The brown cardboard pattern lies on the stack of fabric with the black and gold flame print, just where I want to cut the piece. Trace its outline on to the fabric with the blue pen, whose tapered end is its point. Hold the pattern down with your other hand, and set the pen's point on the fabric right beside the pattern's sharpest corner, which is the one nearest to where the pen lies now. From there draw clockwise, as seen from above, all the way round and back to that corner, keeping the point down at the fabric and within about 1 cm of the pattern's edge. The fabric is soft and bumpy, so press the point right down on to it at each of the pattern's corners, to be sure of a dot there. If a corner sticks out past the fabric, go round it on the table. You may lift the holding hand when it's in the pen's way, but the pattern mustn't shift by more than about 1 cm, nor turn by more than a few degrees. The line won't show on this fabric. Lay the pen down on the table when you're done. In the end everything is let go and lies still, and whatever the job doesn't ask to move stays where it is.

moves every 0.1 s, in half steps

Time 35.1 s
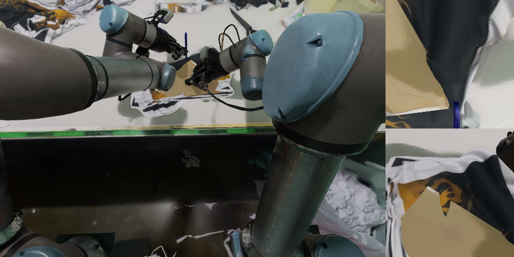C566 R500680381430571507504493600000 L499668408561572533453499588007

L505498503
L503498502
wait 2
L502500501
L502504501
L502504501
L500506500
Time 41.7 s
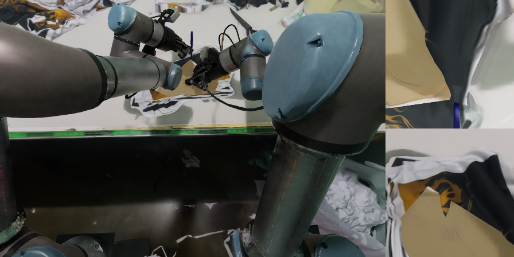C566 R500680381430571507504493600000 L504669411561572533453499588007

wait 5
R500492500 L503494495
R500484500 L509492489
R505476503 L512492486
R512466507 L514492483
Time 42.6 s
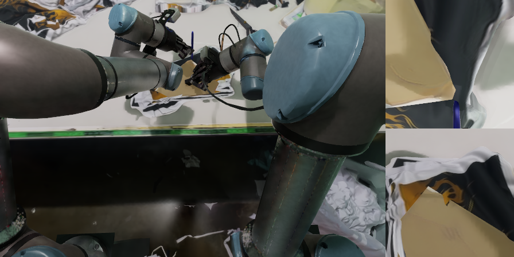C566 R500679381430572507504494600000 L504669410561572533453500588007

R519460511 L516492484
R524456514 L516494484
R523460513 L514494487
R526462515502496501500 L513494489
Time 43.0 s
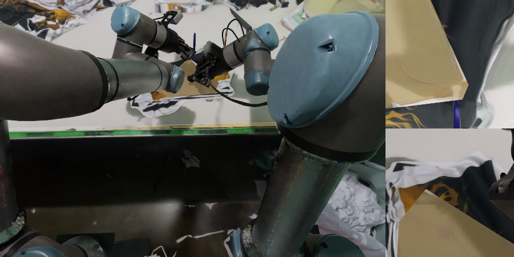C566 R502675382431572507504494600000 L506669408561572533453500588007

R530464517502494501500 L510494490
R532464516502492501500 L510494490
R536464518502490501500 L510494490
R536466518502488501500 L510494490
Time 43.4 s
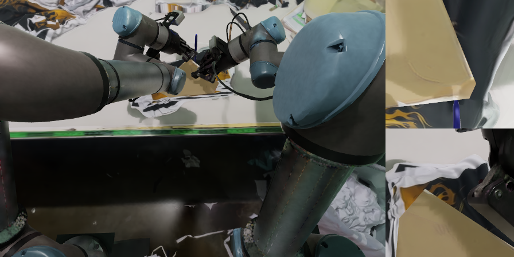C566 R506672383430571505501494600000 L507669407561572533453500588007

R537466519500488500500 L510494490
R532470516500490500500 L509494492
R532470516500490500500 L509494492
R532470516501490498500 L509494492
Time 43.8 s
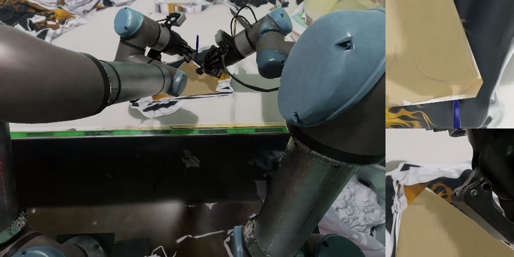C566 R510668385430571501496494600000 L509669405561572533453500588007

R534468517501488498500 L510494490
R536468518503488499500 L510496490
R537466519502488501500 L510496490
R537466519502488501500 L510496490
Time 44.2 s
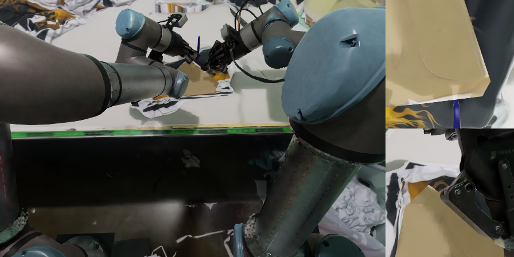C566 R514665387430571498491494599000 L510669404561572533453500588007

R532470516500490500500 L509494492
R532472516500490500500 L509494492
R532472516500490500500 L509494492
R536472518500488500500 L509494492
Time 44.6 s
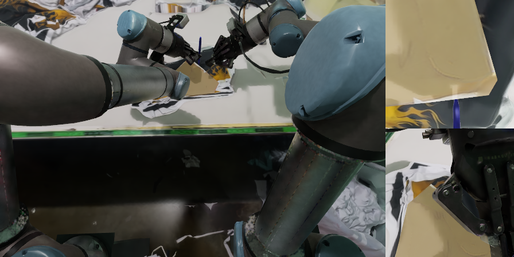C566 R518662389430571495487494599000 L511669403561572533453500588007

R538472517500488500500 L510494490
R538470517500488500500 L510494490
R538470517500488500500 L510494490
R532474516500490500500 L509494492
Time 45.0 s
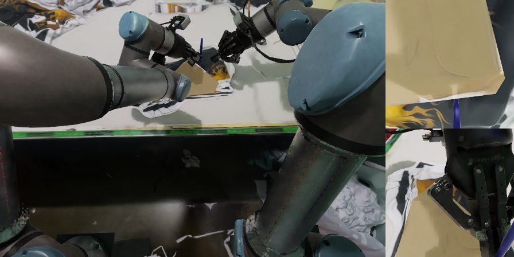C566 R523659391430571491482494598000 L512669402561572533453500588007

R532474516500490500500 L509494492
R532474516500490500500 L509494492
R535474515500488500500 L509496492
R537472516500488500500 L510496490
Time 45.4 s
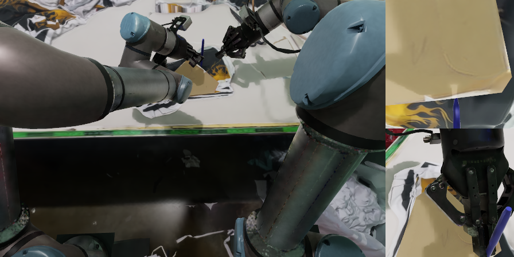C566 R527656392431571488478494597000 L513669401561572533453500588007

R538472517500488500500 L510496490
R538470517500488500500 L510494490
R532474516500490500500 L509494492
R531474518500488500500 L510494490
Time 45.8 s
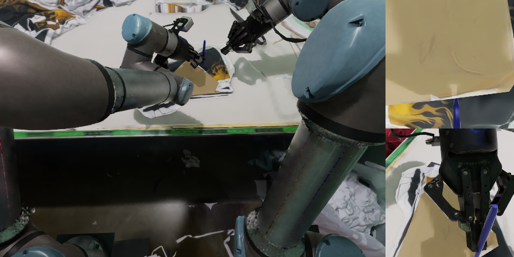C566 R531653394431571485473495596000 L515669400561572533453500588007

R530474520500486500500 L511494488
R532474521500482500500 L515494486
R531474522500482500500 L515494486
R514484520500476500500 L521494480
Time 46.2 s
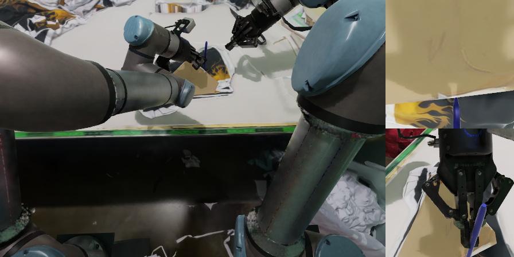C566 R535651397432571480467495594000 L516669398561572533453500588007

R496496516500472500500 L525496477
R480506511500468500500 L528496472
R468514507500464500500 L531496470
R462518506500462500500 L532494468
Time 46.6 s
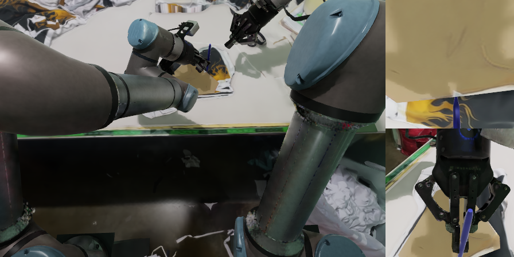C566 R534651398435571471455495589000 L519669395561572533453500588007

R460520505500462500500 L532494468
R459520504498462499500 L532494468
R459520504498462499500 L532494468
R468514503498470499500 L526494475
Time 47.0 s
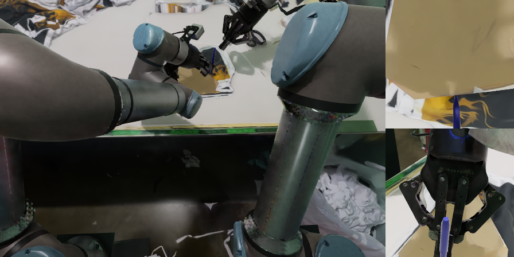C566 R529654398441571461442496581000 L523669391561572533453500588007

R468514503500472500500 L525494477
R471512502500474500500 L524494479
R473512503500476500500 L521496480
R473512503500476500500 L521496480
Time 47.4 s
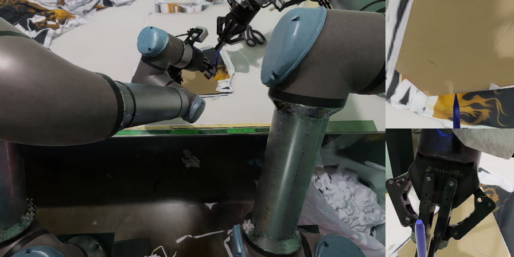C566 R526656399445570455433496574000 L526669389561572533453500588007

R476512502500476500500 L520496481
R476510502500478500500 L519496483
R478510501500480500500 L516496484
R480508502500482500500 L515498486
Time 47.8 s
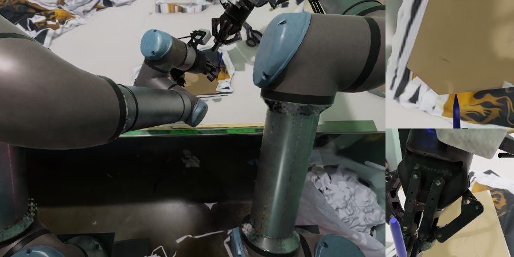C566 R523657399449570450427496569000 L528669387561572533453500588007

R483508502500482500500 L512498486
R483506502500484500500 L512500486
R485506503500486500500 L511500488
R485504503500488500500 L510500490
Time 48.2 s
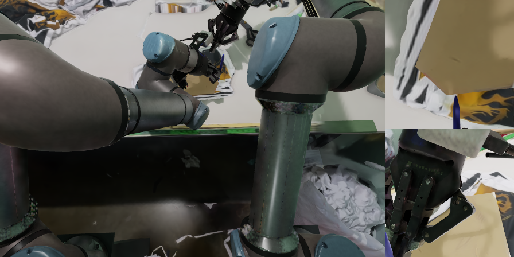C566 R521658399453570447423496563000 L530669385561572533453500588007

R487504502500488500500 L509500492
R490502501500490500500 L507500492
R490502501500490500500 L506498494
R490502501500492500500 L504498493
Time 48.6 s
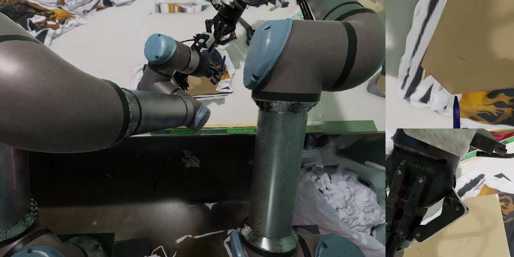C566 R520659399455570444420496560000 L531669384561572533453500588007

R490502501500492500500 L503498495
R490502501500492500500 L503498495
R492502502500492500500 L502496497
R492502502500494500500 L502496497
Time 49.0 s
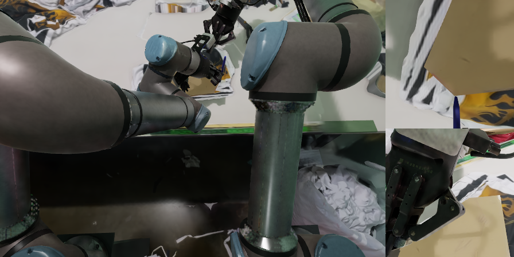C566 R519660399457570443418496557000 L531670383561572533453500588007

R492502502500494500500 L502496497
R492502502500494500500 L502496497
R491502499500494500500 L503496495
R491502499500492500500 L503496495
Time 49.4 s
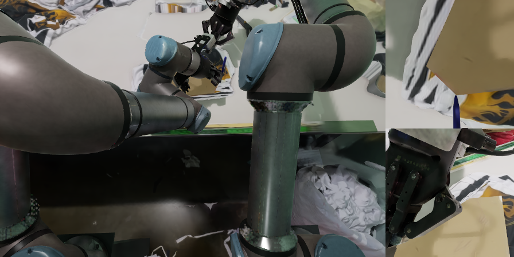C566 R518660399458569441417496555000 L531669383561572533453499588007

R491502499500492500500 L502498497
R493500500500494500500 L502498497
R495500501
R496498502
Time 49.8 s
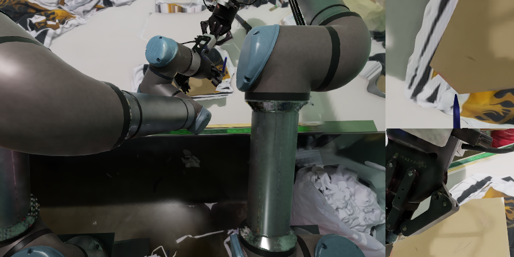C566 R517661399460569440415496553000 L532669382561572533453499588007

hold
hold
hold
L499502502
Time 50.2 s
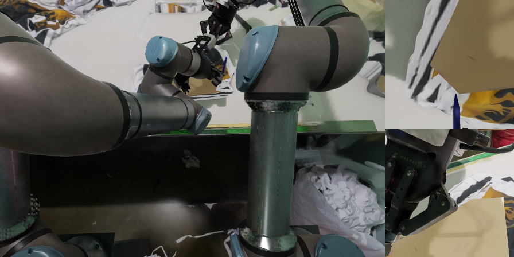C566 R517660400460569440415496553000 L532669382561572533453499588007

L499504502
L499504502
L499506502
L499508502
L500510500
L500512500
L500512500
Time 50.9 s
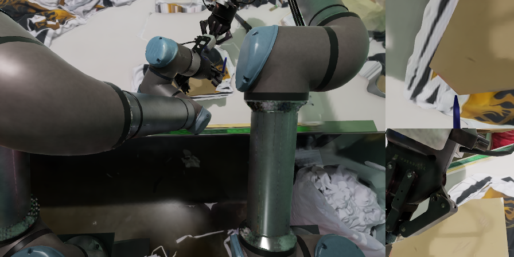C566 R517660400460569440415496553000 L532670382561572533453499588007

L500512500
L500512500
L500510500
L500510500
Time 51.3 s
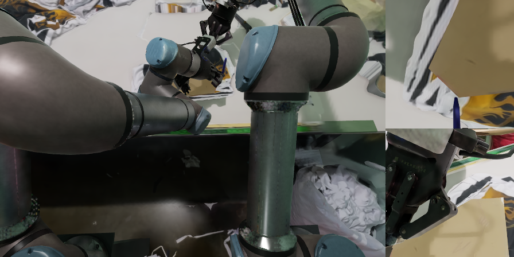C566 R517660400460569440415496553000 L532670382561572533453499588007

L498508499
L500500500
hold
hold
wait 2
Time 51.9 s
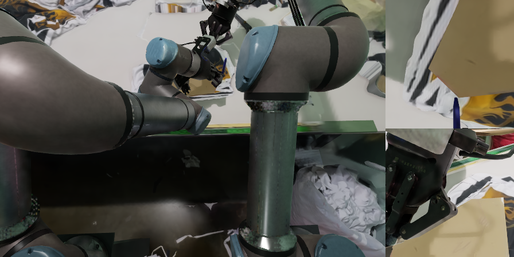C566 R517660400460569440415496553000 L532670382561572533453499588007

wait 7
R489506499500490500500 L500498496
R480512498500480500500 L498494492
R472520496500480500500 L495494485
R467530490498484499500 L492494482
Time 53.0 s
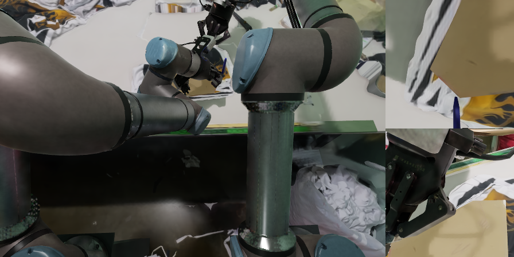C566 R515661400463570438412496548000 L531670382561572533453500588007

R467532486498490499500 L491496479
R467534481 L490498478
R470534476 L490498478
R471534470 L490498478
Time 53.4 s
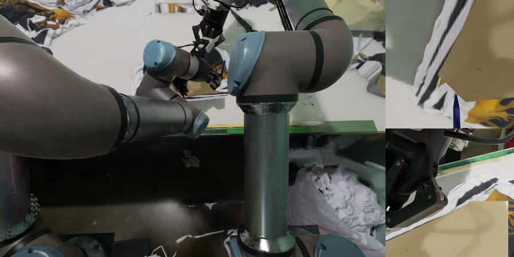C566 R511664398465569437411497545000 L530670379561572533453500588007

R473530466 L490498478
R474526464 L491498476
R477528464 L491498476
R477528464 L491496476
